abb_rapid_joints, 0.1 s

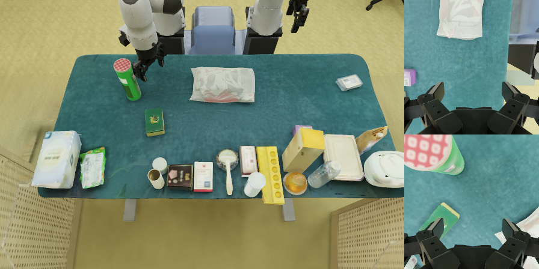R joints -8 -7 7 -145 2 138 82, 448 -260 184, -1 0 -100, -77 64 1, 85. L joints 0 -41 1 -153 -1 113 44, 336 247 319, 1 -2 -100, -100 -2 -1, 85. Camera 1109 -68 957, -45 0 -89, 0 100 0
T_ROB_R: MoveAbsJ [-8.1,-6.5,6.9,-144.9,1.6,137.9,82.4], vmax, fine, tool0;
T_ROB_R: g_MoveTo 84.9;
T_ROB_L: MoveAbsJ [-0.4,-40.5,0.5,-152.9,-0.8,113.2,44.0], vmax, fine, tool0;
T_ROB_L: g_MoveTo 84.9;

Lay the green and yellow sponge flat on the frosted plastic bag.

T_ROB_R: MoveAbsJ [-8.7,-1.2,7.0,-141.9,0.9,140.4,89.5], vmax, fine, tool0;
